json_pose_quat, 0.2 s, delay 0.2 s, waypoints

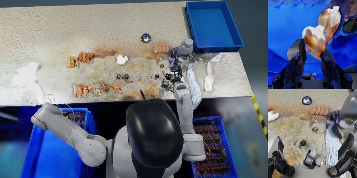R 555 -240 207, 96 15 -24, 15 -99 -3, 126. L 181 595 -44, -25 0 -97, -6 -100 1, 27. Camera -42 47 1202, 41 0 -91, -4 -100 -1
{"right": {"position": [0.555, -0.240, 0.207], "rotation": [0.058, -0.787, -0.048, -0.612], "gripper": 0.126}, "left": {"position": [0.181, 0.595, -0.044], "rotation": [0.002, 0.992, -0.029, -0.124], "gripper": 0.027}}

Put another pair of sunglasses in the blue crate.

{"left": {"position": [0.178, 0.598, -0.072], "rotation": [0.004, 0.992, -0.034, -0.124], "gripper": 0.021}}
